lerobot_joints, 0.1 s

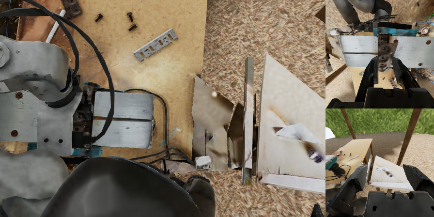R joints 16 -16 -72 -40 24 48 81, 167 -275 231, 88 40 -26, 40 -91 -4, 80. L joints -58 115 -49 -43 -18 -30 -78, 114 179 194, -17 -9 -98, -42 91 -1, 30. Camera 108 10 761, 14 7 -99, 45 -89 0
{"right_j1.pos": 15.8, "right_j2.pos": -15.7, "right_j3.pos": -71.7, "right_j4.pos": -39.9, "right_j5.pos": 23.8, "right_j6.pos": 47.8, "right_j7.pos": 81.1, "right_grip.pos": 100, "left_j1.pos": -58.2, "left_j2.pos": 115.4, "left_j3.pos": -49.0, "left_j4.pos": -42.7, "left_j5.pos": -18.3, "left_j6.pos": -29.7, "left_j7.pos": -78.3, "left_grip.pos": 38}

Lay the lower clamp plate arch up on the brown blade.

{"right_j1.pos": 15.8, "right_j2.pos": -15.7, "right_j3.pos": -71.7, "right_j4.pos": -39.9, "right_j5.pos": 23.8, "right_j6.pos": 47.8, "right_j7.pos": 81.1, "right_grip.pos": 100, "left_j1.pos": -57.6, "left_j2.pos": 115.4, "left_j3.pos": -49.5, "left_j4.pos": -42.4, "left_j5.pos": -18.1, "left_j6.pos": -30.2, "left_j7.pos": -78.0, "left_grip.pos": 1}
